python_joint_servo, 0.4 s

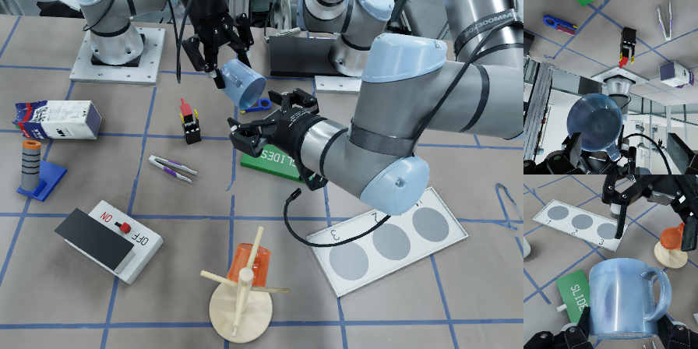R joints 115 -104 127 -151 -81 -20, 384 -5 296, 47 40 -79, 71 -70 8, 68. L joints -96 -124 -60 -142 53 -28, 473 24 311, -73 -54 -42, 63 -77 -10, 88. Camera 881 -1 772, -51 8 -86, 2 100 8
right.servo_j([2.001, -1.812, 2.217, -2.642, -1.406, -0.341])
right.gripper.move(0.068)
left.servo_j([-1.675, -2.162, -1.055, -2.480, 0.919, -0.491])
left.gripper.move(0.088)

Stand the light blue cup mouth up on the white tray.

right.gripper.move(0.027)
left.servo_j([-1.685, -2.135, -1.119, -2.436, 0.899, -0.496])
left.gripper.move(0.048)
